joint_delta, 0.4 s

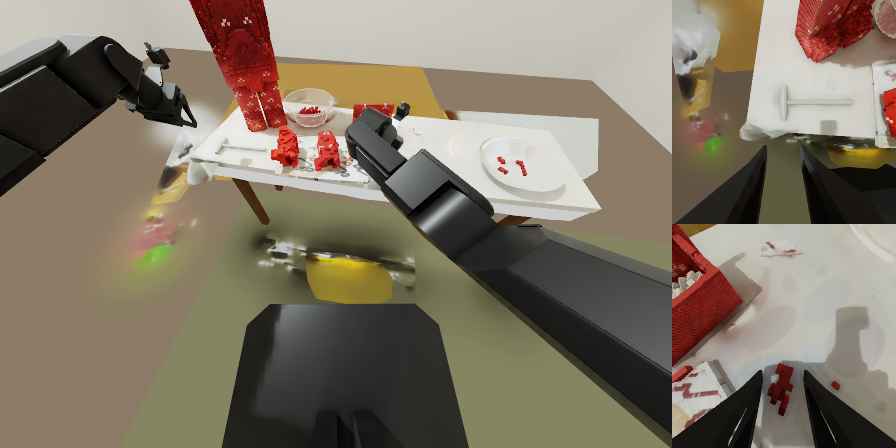R joints -51 -3 44 -51 -14 -81 71, 715 -140 14, 42 -42 -80, -72 -70 -1, 43. L joints 67 -54 -62 72 74 8 -68, 690 410 127, 43 -5 -90, -12 -99 0, 35. Torso joints 250. Base. Camera 219 27 417, 50 -1 -87, 0 -100 1

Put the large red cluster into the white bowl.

R509491476503530513511491 L500500500500500500500501 B500500500
